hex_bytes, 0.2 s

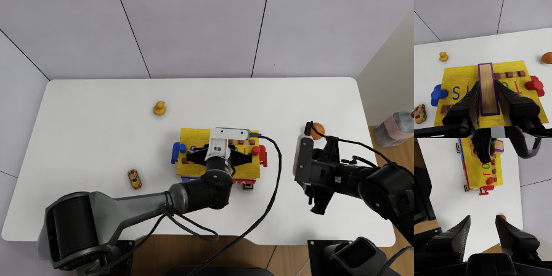R 209 614 180, -24 89 40, 22 -35 91, 55. L 10 684 274, 5 71 70, 100 -2 -5, 31. Camera 854, -3 92 40, 100 4 0

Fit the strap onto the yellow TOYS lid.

800800800800800800719800800800800800800FFF
